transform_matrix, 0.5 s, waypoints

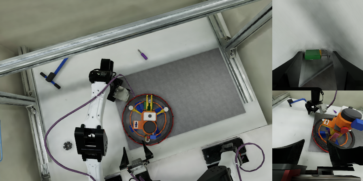R 148 106 83, 99 7 -14, 8 -99 11, 85. L 468 169 13, 0 -1 -100, 77 -64 1, 62. Camera 233 70 956, 18 -5 -98, -28 -96 0
right matrix: 0.128 0.082 0.988 0.148 0.125 -0.990 0.066 0.106 0.984 0.115 -0.137 0.083; gripper: 0.085
left matrix: 0.636 0.772 0.000 0.468 0.772 -0.636 -0.013 0.169 -0.011 0.008 -1.000 0.013; gripper: 0.062

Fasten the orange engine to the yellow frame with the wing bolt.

right matrix: 0.128 0.082 0.988 0.148 0.126 -0.990 0.066 0.106 0.984 0.116 -0.137 0.083; gripper: 0.086
left matrix: 0.546 0.837 0.036 0.468 0.832 -0.536 -0.146 0.176 -0.103 0.110 -0.989 0.060; gripper: 0.038
